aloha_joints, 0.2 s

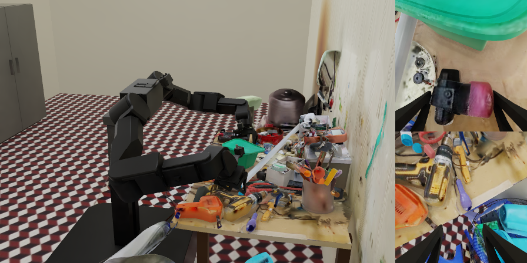R joints -40 66 22 -80 -79 60 78, 543 -417 161, 35 38 -86, 86 -49 14, 53. L joints 46 -52 -45 85 38 -72 -33, 539 248 39, 14 -56 -81, -97 7 -22, 78. Torso joints 200. Base. Camera 615 -1666 818, -15 93 -34, 99 16 0
[0.803, -0.915, -0.781, 1.475, 0.665, -1.251, -0.573, 0.78, -0.700, 1.147, 0.389, -1.401, -1.387, 1.050, 1.361, 0.53, 0.200, 0.000, 0.000, 0.000]

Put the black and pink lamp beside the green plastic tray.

[0.792, -0.905, -0.766, 1.475, 0.633, -1.257, -0.546, 0.38, -0.700, 1.147, 0.389, -1.401, -1.387, 1.050, 1.361, 0.54, 0.200, 0.000, 0.000, 0.000]
